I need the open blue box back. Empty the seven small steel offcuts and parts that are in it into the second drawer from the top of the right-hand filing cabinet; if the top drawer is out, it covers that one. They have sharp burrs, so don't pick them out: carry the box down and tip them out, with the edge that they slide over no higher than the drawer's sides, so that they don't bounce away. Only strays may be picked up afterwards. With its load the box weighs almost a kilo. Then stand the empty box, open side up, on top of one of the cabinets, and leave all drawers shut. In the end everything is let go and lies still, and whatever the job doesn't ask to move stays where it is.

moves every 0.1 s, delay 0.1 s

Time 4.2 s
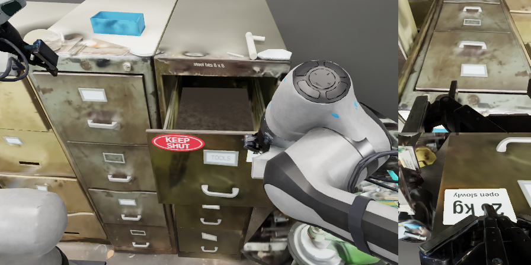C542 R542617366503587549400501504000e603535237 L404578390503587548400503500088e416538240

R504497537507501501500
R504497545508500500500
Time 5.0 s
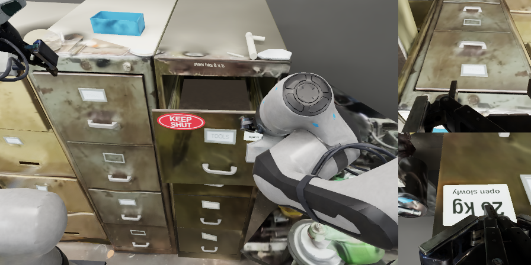C542 R543618390503575566400500504000e583531248 L404578390503587548400503500088e416538240

R506494592505501500500
R505494582
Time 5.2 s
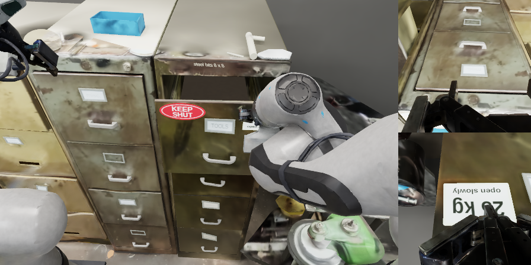C542 R543618402504571570400501504000e574529258 L404578390503587548400503500088e416538240

R504493572
R503493558
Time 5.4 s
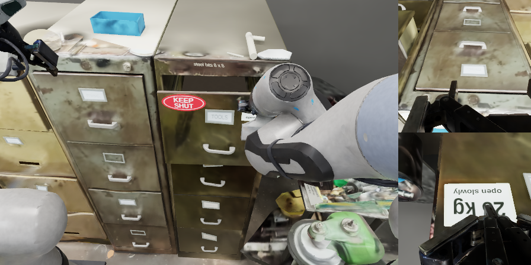C542 R544618412505571570400501505000e569527269 L404578390503587548400503500088e416538240

R502492548
R502492538
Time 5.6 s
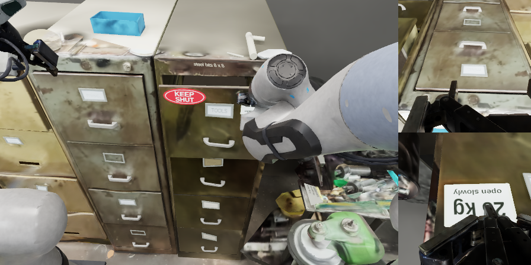C542 R544618420504572570400500506000e567526277 L404578390503587548400503500088e416538240

R502493532
R502493529
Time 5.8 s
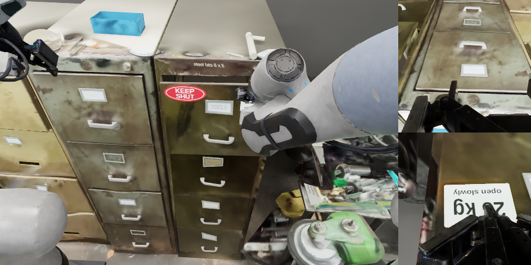C542 R544618424504572569400500506000e567525281 L404578390503587548400503500088e416538240

R502492527
R502492525
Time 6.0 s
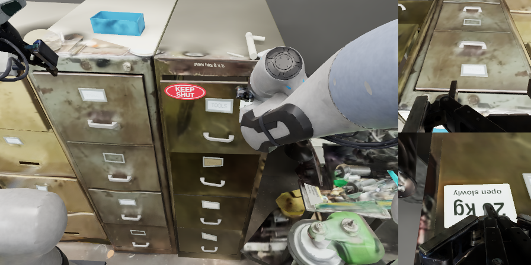C542 R544618426504572569400500506000e566525283 L404578390503587548400503500088e416538240

R502491524
R501491523
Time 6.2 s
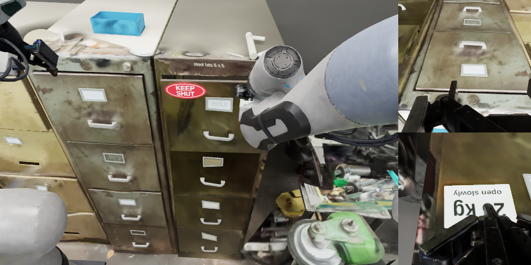C542 R544619427504572569400500506000e566525285 L404578390503587548400503500088e416538240

R501491522
R502491523
